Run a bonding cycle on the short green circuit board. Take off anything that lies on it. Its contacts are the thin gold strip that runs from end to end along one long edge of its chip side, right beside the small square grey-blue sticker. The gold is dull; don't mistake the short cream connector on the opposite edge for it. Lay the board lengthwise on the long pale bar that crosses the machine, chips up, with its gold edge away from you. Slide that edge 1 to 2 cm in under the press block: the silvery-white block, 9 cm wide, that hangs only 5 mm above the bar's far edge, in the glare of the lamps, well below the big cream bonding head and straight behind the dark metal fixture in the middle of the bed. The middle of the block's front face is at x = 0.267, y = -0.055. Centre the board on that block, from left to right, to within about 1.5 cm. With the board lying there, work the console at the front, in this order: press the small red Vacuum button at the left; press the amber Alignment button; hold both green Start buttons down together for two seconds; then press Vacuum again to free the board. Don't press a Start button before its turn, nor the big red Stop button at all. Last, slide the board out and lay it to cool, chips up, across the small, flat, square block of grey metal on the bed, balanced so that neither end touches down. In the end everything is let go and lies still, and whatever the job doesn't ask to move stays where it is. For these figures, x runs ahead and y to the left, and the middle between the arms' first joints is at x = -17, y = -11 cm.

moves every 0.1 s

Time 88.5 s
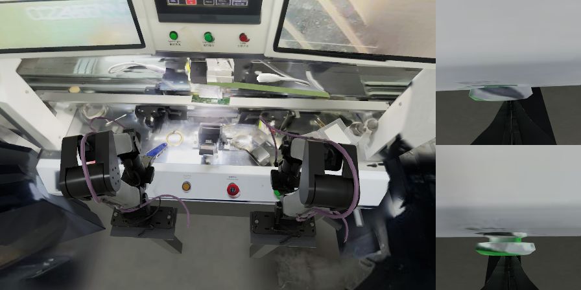C561 R556718319498597478600501494000 L431719325501598479600499496000

R500505545520498500500 L495501545518500502500
R500505545520498500500 L495501545518500501500
R500505545520498500500 L495501545518500501500
R500505545520498500500 L495501545518500501500
R500505545520498500500 L495501545518499501500
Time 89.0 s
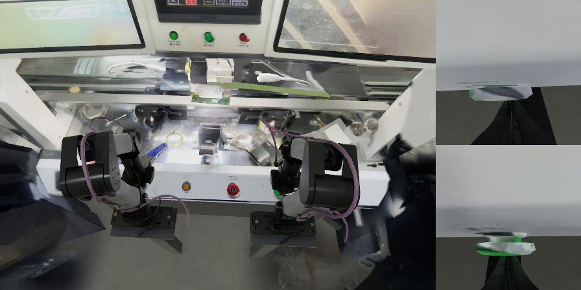C561 R556718319498597478600501494000 L431719325501598479600499496000

R500505545520498500500 L496501545518499501500
R500505545520498500500 L495501545518499502500
R500505545520498500500 L495501546518500501500
R500499532520498500500 L495495532518500501500
R500492518520498500500 L495488518518500501500
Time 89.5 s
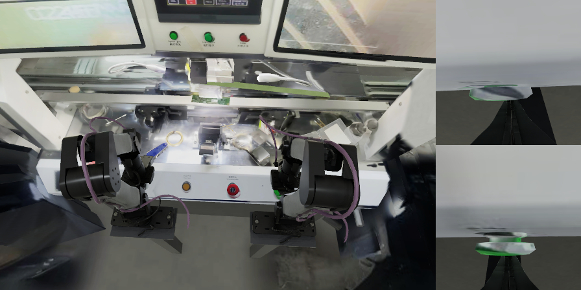C561 R556717320498598480600501494000 L431718325500598481600499496000

R500492516519498500500 L495488516517500501500
R500489499514498500500 L496485500512500501500
R500489480506498500500 L499485483505501500500
R499492476503498500500 L500488480
R497480484503501500532 L494481482502502499500
